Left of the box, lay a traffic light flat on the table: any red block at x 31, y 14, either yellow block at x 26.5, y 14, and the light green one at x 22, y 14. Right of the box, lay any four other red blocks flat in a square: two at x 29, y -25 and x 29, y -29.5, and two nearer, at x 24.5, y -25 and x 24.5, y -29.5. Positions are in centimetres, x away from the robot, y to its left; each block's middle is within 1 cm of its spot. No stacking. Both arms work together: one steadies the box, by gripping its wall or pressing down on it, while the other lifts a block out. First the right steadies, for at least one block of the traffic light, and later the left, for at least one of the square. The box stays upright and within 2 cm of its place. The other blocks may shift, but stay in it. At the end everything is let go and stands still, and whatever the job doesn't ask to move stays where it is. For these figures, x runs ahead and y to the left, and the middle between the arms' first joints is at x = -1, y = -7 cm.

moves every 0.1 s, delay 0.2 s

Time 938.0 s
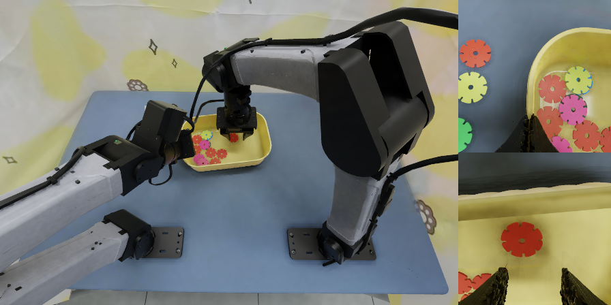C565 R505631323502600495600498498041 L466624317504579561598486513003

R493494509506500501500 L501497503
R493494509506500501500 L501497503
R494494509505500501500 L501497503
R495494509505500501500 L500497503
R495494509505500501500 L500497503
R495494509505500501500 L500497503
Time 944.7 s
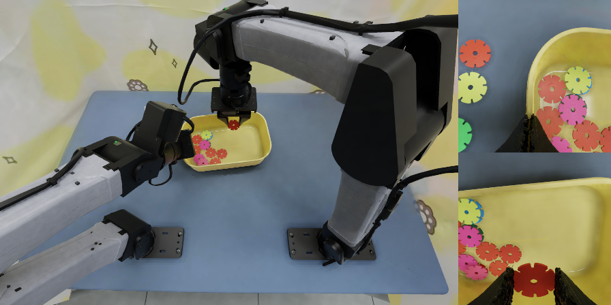C565 R502614325500600501600500498032 L466624317504579561598485513003

R500502494
R500502494
R500502494
R501502494
R502502495
R502502496
R502500497
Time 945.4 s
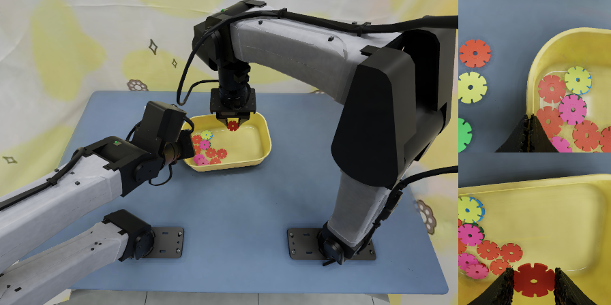C565 R502614324500600500600500498032 L466624317504579561598485513003

R502500497
R502500497
R502500497
R502500497
R502500498
R501500498
hold
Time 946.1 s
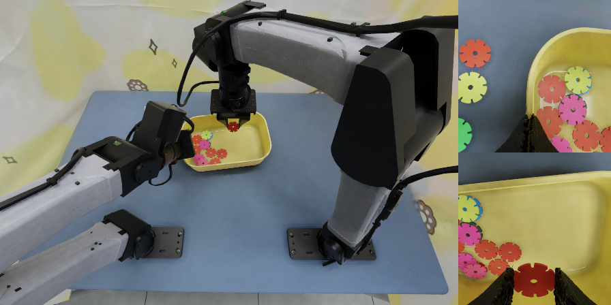C565 R502615324501600500600499498032 L466624317504579561598485512003

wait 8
R514492502502500502500
R527486505504499503500
R547486508505500504500
R561485514507501505500
